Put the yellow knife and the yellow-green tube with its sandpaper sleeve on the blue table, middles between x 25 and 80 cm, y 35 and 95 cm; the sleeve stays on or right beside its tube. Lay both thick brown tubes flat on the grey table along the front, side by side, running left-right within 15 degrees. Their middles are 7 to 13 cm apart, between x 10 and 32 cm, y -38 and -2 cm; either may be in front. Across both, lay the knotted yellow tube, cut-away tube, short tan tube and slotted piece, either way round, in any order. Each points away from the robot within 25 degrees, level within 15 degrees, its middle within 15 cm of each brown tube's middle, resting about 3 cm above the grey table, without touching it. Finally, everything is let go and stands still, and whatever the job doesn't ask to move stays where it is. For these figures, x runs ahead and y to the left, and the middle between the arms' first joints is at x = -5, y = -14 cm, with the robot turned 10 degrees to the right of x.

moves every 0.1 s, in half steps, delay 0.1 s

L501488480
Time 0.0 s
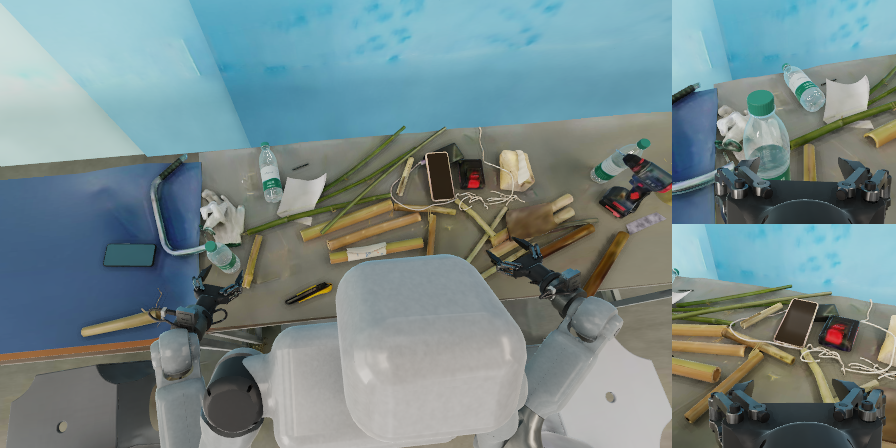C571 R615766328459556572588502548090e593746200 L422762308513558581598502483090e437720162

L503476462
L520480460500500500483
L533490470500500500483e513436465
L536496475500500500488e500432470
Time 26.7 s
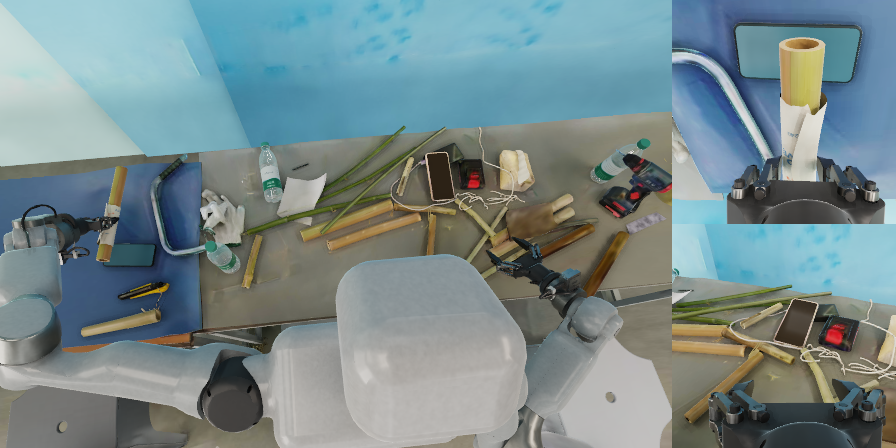C571 R615766328459556572588502548090e593746200 L322772343504587550400507495041e373663247

L337492384503468510490e495518475
L329498356498466514490e494524469
L399500403497480510490e497514479
L462492472501494504490e499504496
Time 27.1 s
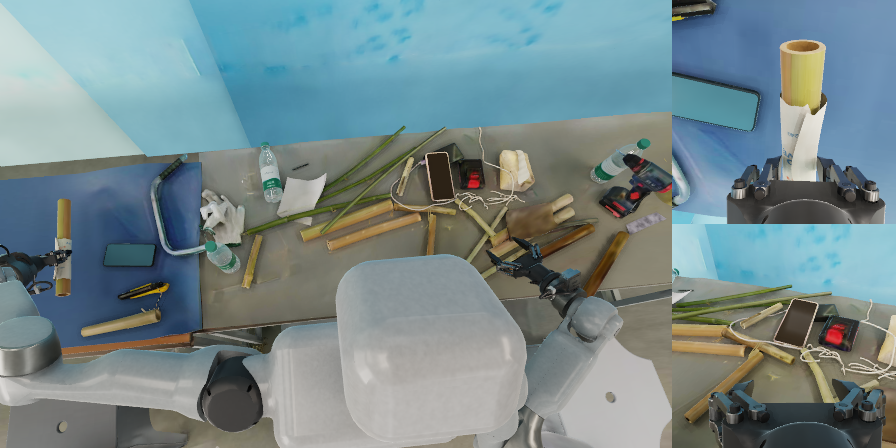C571 R615766328459556572588502548090e593746200 L291773318486587548404499473041e372667242

L492494499
hold
hold
hold
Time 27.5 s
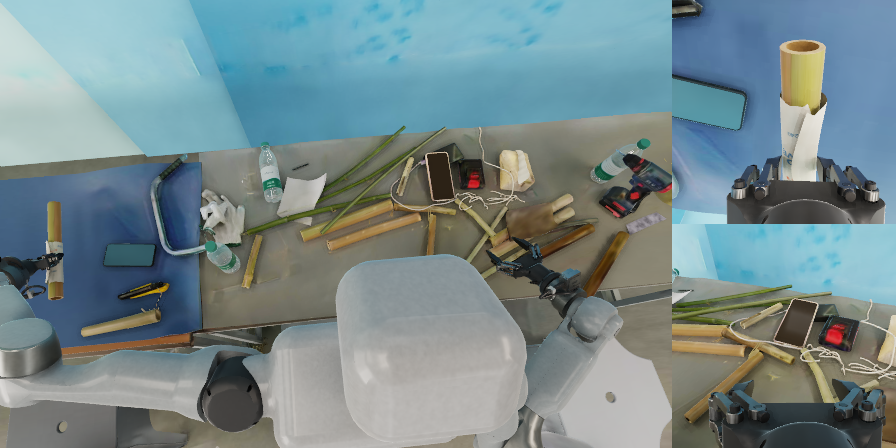C571 R615766328459556572588502548090e593746200 L290772318486586549404499473041e372668242

hold
L498526498
L498552498
L499566496
L498566498
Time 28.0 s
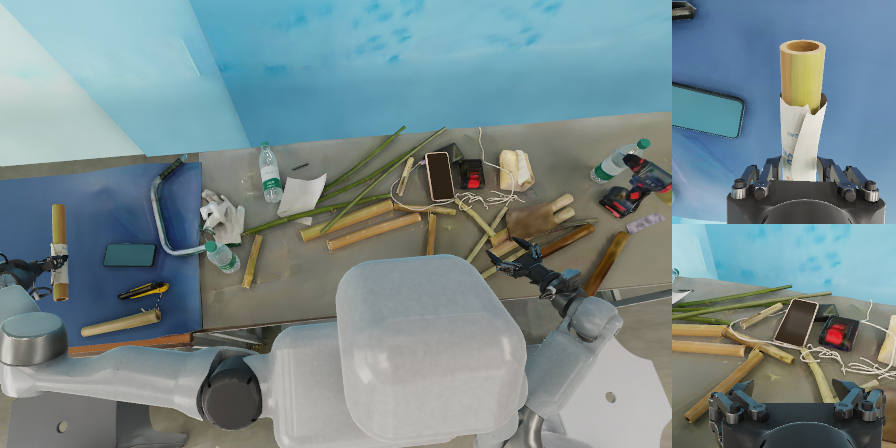C571 R615766328459556572588502548090e593746200 L290780318486586550404500473041e372672246

L499558496
L497552495
L496540497
L498534498
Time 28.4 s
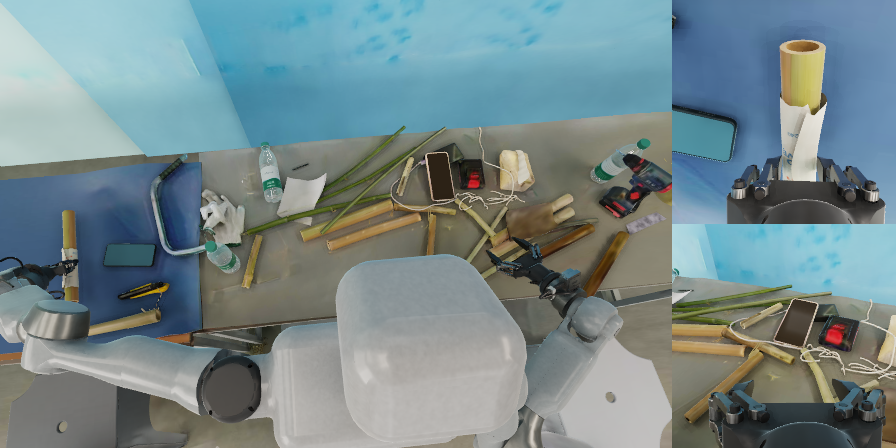C571 R615766328459556572588502548090e593746200 L290790318486586549404500473041e373679253

L496522499
L498518502
L497506504500500500525
L500500502500500500525
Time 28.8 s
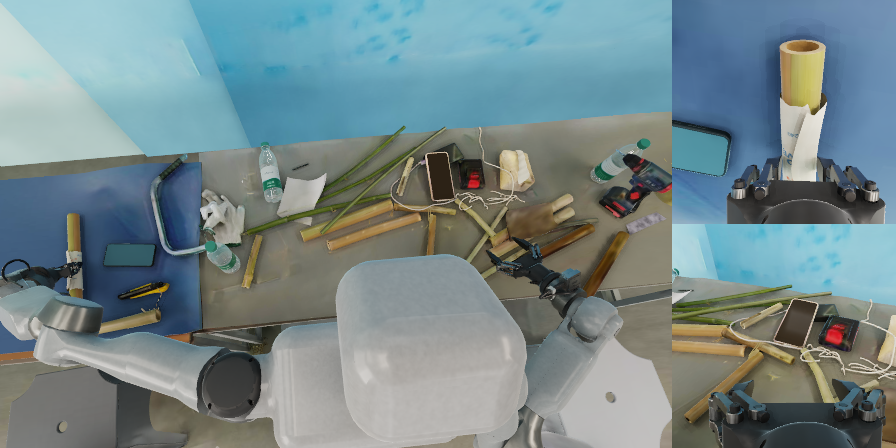C571 R615766328459556572588502548090e593746200 L290795317486586549404499473041e374684255

L500498502502500500522
L500500500500500500507
hold
hold
